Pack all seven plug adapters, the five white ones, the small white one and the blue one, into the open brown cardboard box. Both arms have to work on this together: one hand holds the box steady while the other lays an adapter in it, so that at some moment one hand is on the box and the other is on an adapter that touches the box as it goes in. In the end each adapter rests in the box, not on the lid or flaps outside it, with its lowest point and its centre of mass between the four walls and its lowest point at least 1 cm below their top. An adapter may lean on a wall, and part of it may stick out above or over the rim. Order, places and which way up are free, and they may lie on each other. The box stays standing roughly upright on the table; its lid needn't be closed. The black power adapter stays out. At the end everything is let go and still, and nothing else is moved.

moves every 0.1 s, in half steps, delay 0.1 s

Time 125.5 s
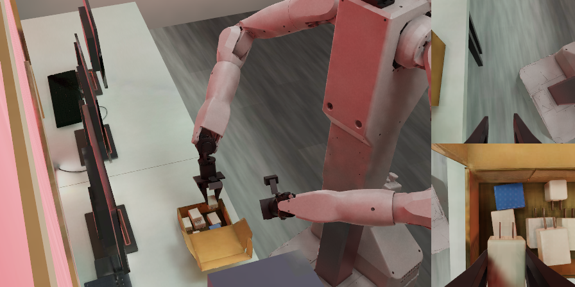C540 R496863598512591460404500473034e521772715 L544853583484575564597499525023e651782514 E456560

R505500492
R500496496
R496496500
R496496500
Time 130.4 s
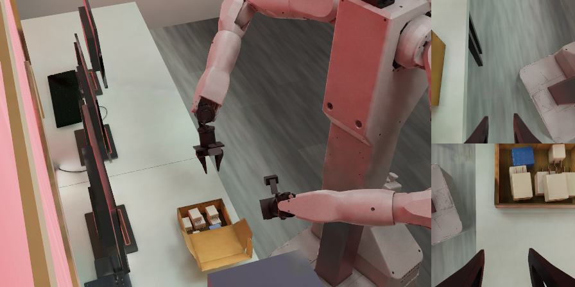C540 R495849624513589456404501472043e522752738 L544853583484575564597499525023e651782514 E456560

R498494502
R500494500
R498494500
R498494502
R498496502
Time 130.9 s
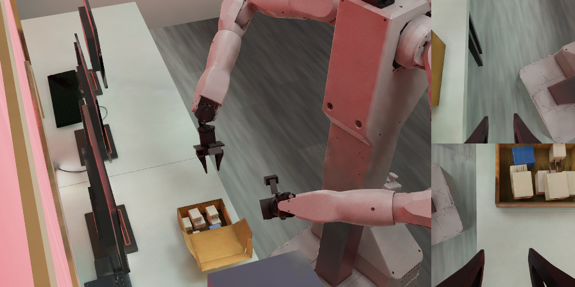C540 R495849624513589456404501472043e522752739 L544853583484575564597499525023e651782514 E456560

hold
hold
hold
hold
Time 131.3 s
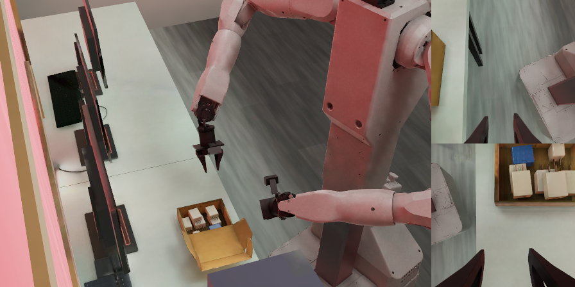C540 R495849624513589456404500472043e522751739 L544853583484575564597499525023e651782514 E456560

hold
hold
hold
hold
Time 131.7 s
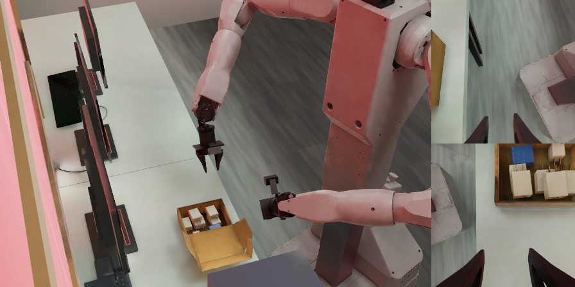C540 R495849624513589456404500472043e522751739 L544853583484575564597499525023e651782514 E456560

hold
hold
hold
hold
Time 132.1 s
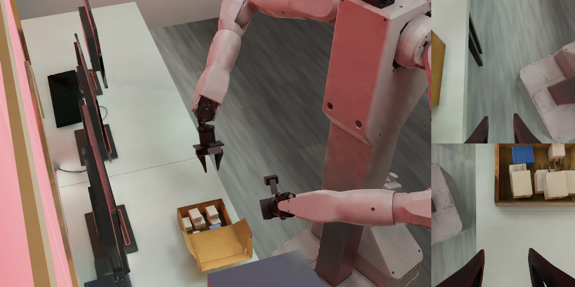C540 R495849624513589456404500472043e522751739 L544853583484575564597499525023e651782514 E456560

hold
hold
hold
hold
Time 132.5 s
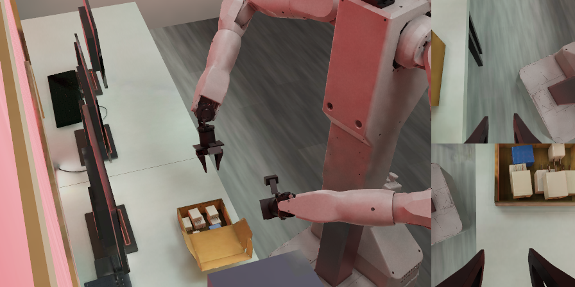C540 R495849624513589456404500472043e522751739 L544853583484575564597499525023e651782514 E456560

done
